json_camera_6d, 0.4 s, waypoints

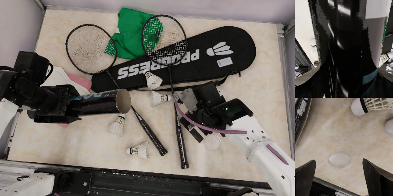R 205 104 691, -5 16 99, 73 -67 15, 78. L -229 34 610, 14 26 96, 2 -97 26, 62. Camera 776, -1 -26 -97
{"right": {"position": [0.205, 0.104, 0.691], "rotation": [-0.681, -0.728, 0.082, 0.731, -0.667, 0.148], "gripper": 0.078}, "left": {"position": [-0.229, 0.034, 0.610], "rotation": [-0.990, 0.016, 0.139, 0.020, -0.967, 0.256], "gripper": 0.062}}

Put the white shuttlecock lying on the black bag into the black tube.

{"right": {"position": [0.150, 0.050, 0.696], "rotation": [-0.625, -0.778, -0.065, 0.765, -0.627, 0.150], "gripper": 0.078}, "left": {"position": [-0.229, 0.034, 0.610], "rotation": [-0.990, 0.016, 0.139, 0.020, -0.967, 0.256], "gripper": 0.020}}
